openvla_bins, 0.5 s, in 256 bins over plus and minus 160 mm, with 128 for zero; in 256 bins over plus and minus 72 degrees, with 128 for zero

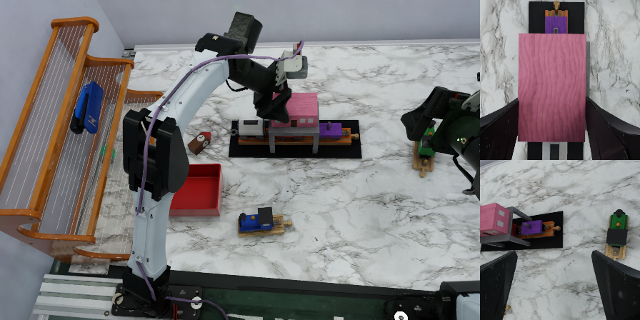R 354 -72 728, -8 -58 81, 97 16 20, 85. L 109 -127 898, 83 32 45, -7 86 -50, 66. Camera 865, -12 -50 -86

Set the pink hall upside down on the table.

128 128 128 128 128 128 255 126 127 127 127 126 128 73
